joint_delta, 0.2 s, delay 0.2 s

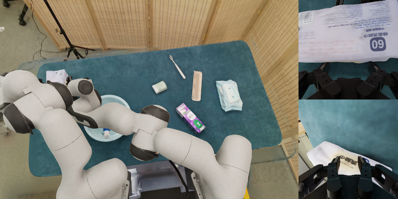R joints 64 75 -16 -54 38 168 63, 548 475 48, 40 53 -75, -86 -7 -51, 40. L joints 21 51 26 -88 -51 110 113, 541 608 31, 16 -48 -87, -99 -8 -14, 85. Camera -27 37 1142, 38 -2 -92, -10 -99 -2

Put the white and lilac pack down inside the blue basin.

R511501484513495497515501 L496463496465491502510499
